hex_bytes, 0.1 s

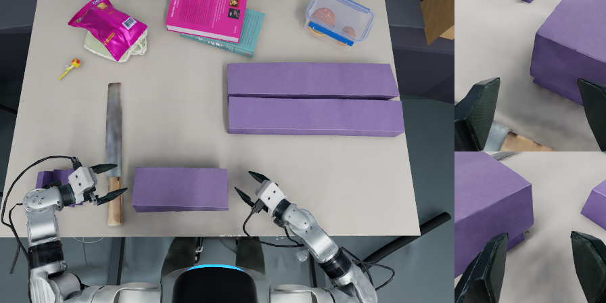R 78 748 100, -73 34 60, 64 2 77, 48. L -244 745 108, 79 47 40, 46 -3 -89, 61. Camera 854, 4 97 24, 100 -4 0

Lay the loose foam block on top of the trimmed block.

7F78167E98008008006BA7F57EF7E5800800800416
